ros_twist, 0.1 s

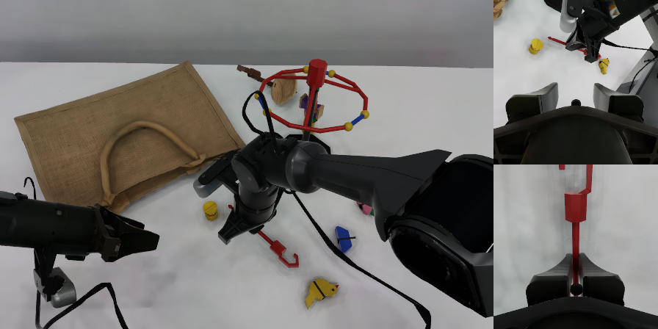R 302 16 43, 5 7 -100, -73 68 1, 6. L 224 169 164, 18 -73 -66, -54 -63 56, 44. Camera 4 1 698, 54 4 -84, 3 -100 -2

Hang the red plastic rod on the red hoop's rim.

right_twist: {linear: {x: -0.034, y: 0.062, z: 0.065}, angular: {x: 0.46, y: 0.00, z: -0.51}}
right_gripper: {position: 0.000}
left_twist: {linear: {x: -0.006, y: -0.003, z: -0.002}, angular: {x: 0.00, y: 0.00, z: 0.00}}
left_gripper: {position: 0.045}
